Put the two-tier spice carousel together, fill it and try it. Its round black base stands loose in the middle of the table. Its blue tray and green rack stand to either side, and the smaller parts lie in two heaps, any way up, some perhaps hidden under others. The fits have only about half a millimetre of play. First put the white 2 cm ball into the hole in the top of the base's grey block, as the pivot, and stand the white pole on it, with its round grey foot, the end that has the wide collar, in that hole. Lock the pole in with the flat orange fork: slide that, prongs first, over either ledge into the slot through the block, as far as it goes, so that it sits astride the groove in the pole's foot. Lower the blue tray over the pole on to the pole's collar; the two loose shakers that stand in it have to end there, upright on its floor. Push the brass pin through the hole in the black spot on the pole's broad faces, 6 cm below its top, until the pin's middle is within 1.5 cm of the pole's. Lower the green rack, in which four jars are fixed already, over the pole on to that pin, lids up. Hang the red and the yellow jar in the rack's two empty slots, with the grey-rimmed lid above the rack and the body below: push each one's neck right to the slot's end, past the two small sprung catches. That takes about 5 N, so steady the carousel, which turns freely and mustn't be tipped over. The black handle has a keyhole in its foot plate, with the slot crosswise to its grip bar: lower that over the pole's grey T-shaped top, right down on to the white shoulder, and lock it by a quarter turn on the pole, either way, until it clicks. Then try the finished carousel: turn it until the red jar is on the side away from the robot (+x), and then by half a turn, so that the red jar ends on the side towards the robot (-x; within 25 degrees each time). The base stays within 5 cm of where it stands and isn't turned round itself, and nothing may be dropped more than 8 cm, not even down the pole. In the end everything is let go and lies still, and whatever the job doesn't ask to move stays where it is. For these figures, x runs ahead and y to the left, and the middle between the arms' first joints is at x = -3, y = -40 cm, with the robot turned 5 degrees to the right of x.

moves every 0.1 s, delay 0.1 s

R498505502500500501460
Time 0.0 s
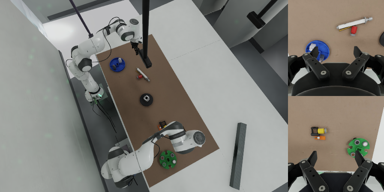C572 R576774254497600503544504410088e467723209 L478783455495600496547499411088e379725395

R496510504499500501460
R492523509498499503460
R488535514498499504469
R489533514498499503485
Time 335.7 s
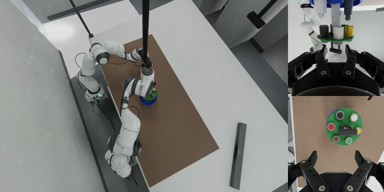C572 R509764346501600498582500558088e472733239 L509805391513499401599499513051e404746423

hold
hold
hold
hold
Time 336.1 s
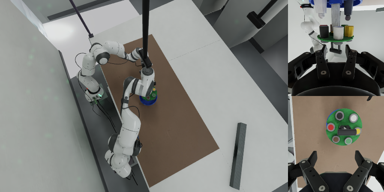C572 R509764347501600498581500558088e472733240 L509805391513499401599499513051e404746423

hold
hold
hold
hold
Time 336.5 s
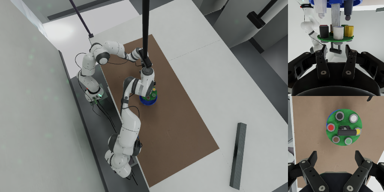C572 R509764347501600498581500558088e472733240 L509805391513499401599499513051e404746423

done
